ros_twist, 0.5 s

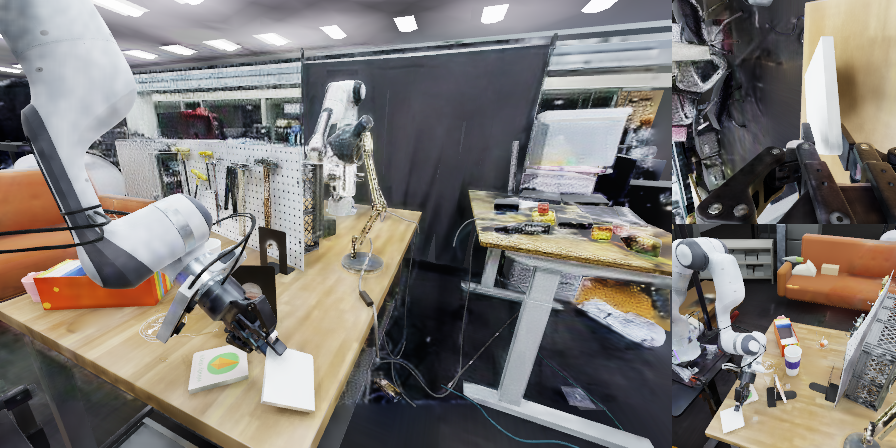R 450 -190 69, 8 -81 -57, -5 57 -82, 24. Camera 143 -470 444, 84 45 -31, 48 -88 3

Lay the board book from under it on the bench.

twist: {linear: {x: -0.005, y: 0.046, z: -0.037}, angular: {x: 0.00, y: 0.00, z: 0.00}}
gripper: {position: 0.024}
